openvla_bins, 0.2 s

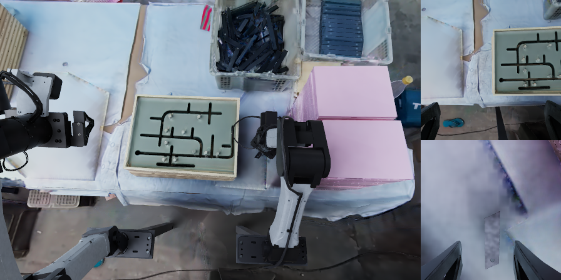R 218 25 993, 13 11 99, 80 58 -17, 49. L -309 -39 523, 3 -23 97, 100 6 -1, 98. Camera 1006, -1 -28 -96

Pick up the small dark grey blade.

128 128 128 128 128 128 126 128 128 128 128 128 128 255
